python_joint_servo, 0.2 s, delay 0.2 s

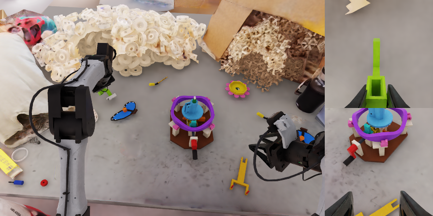R joints -31 75 60 -61 -52 -70, 281 -244 199, 54 59 -60, 73 -68 -3, 48. L joints 5 138 120 -47 -24 -40, 555 353 72, 35 45 -83, 78 -62 -1, 21. Camera -66 -12 752, 62 8 -78, 13 -99 0
right.servo_j([-0.546, 1.313, 1.055, -1.067, -0.906, -1.224])
right.gripper.move(0.048)
left.servo_j([0.095, 2.412, 2.095, -0.816, -0.423, -0.703])
left.gripper.move(0.021)

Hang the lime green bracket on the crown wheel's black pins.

right.servo_j([-0.190, 1.105, 0.950, -0.927, -0.517, -0.793])
right.gripper.move(0.049)
left.servo_j([0.052, 2.217, 1.948, -0.794, -0.209, -0.808])
left.gripper.move(0.000)
